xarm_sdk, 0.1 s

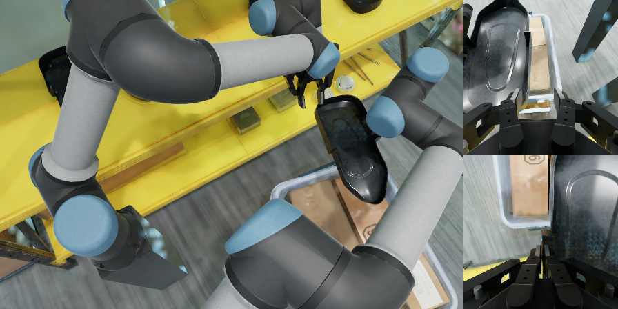R 749 158 124, 0 0 -100, -98 21 0, 3. L 629 306 161, -16 -61 -78, -97 25 0, 42. Camera 186 -28 1004, 19 33 -92, 87 -50 0
right.set_servo_cartesian([748.7, 157.5, 124.3, 179.9, 0.1, -102.3])
right.set_gripper_position(31)
left.set_servo_cartesian([629.3, 305.5, 161.0, -179.8, -38.9, -104.9])
left.set_gripper_position(424)

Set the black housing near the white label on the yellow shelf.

right.set_servo_cartesian([748.7, 157.5, 124.2, 179.9, 0.0, -102.4])
right.set_gripper_position(5)
left.set_servo_cartesian([629.5, 246.0, 167.3, -180.1, -39.8, -106.1])
left.set_gripper_position(422)
